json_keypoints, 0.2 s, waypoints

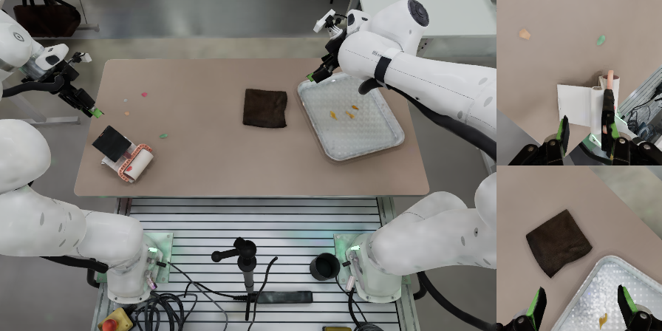R 504 -199 224, 31 46 -83, 81 -58 -2, 87. L 386 498 166, -25 -45 -86, -38 -77 51, 48. Camera -164 10 971, 42 1 -91, 0 -100 -1
{"right": {"points": [467.2, -254.1, 323.9, 460.4, -167.8, 225.0, 547.5, -230.2, 222.7]}, "left": {"points": [415.8, 551.8, 269.1, 373.2, 471.4, 183.7, 399.4, 523.9, 148.6]}}

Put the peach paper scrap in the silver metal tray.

{"right": {"points": [465.7, -284.8, 326.1, 460.0, -199.4, 226.4, 545.6, -263.9, 223.8]}, "left": {"points": [435.0, 537.4, 259.3, 401.2, 470.9, 161.1, 423.2, 518.0, 138.0]}}
